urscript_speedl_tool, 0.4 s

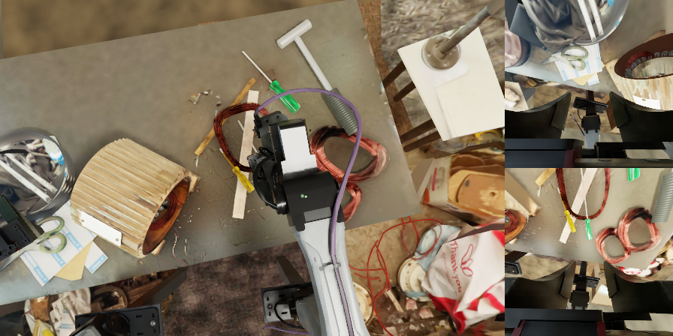R 61 725 74, -13 94 31, 92 0 38, 59. L -471 717 -46, -11 96 27, 86 -5 50, 81. Camera 923, 0 99 14, 100 0 0

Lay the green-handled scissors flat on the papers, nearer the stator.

speedl(in_tool([-0.014, -0.065, 0.126, 0.09, -0.13, -0.24]), a=5) # right
rq_move(135) # right
speedl(in_tool([-0.038, -0.047, 0.112, 0.13, -0.15, -0.41]), a=5) # left
rq_move(30) # left
